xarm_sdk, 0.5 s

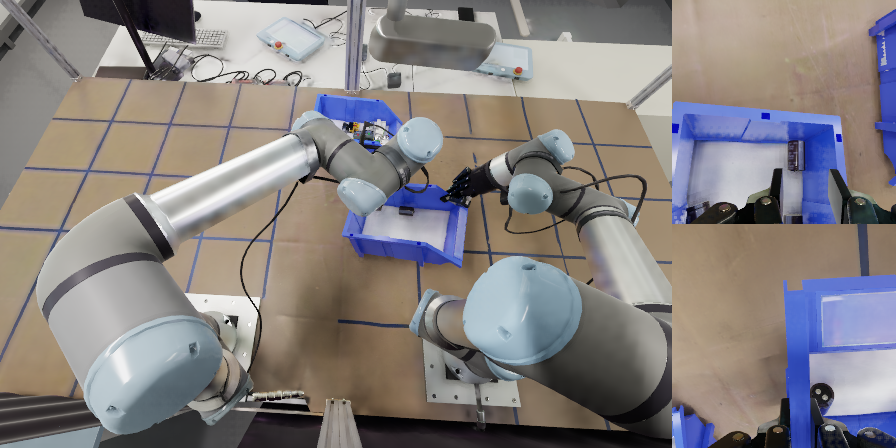R 421 -295 167, 7 48 -88, -96 27 7, 14. L 391 -72 253, 27 15 -95, 96 -14 25, 34. Camera -39 10 948, 41 2 -91, 5 -100 1
right.set_servo_cartesian([421.3, -295.3, 166.9, 175.8, 28.4, -107.5])
right.set_gripper_position(137)
left.set_servo_cartesian([391.1, -71.9, 253.0, 165.4, -10.5, 84.2])
left.set_gripper_position(331)

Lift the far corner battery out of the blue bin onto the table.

right.set_servo_cartesian([423.0, -291.9, 174.3, 176.1, 27.0, -107.6])
right.set_gripper_position(0)
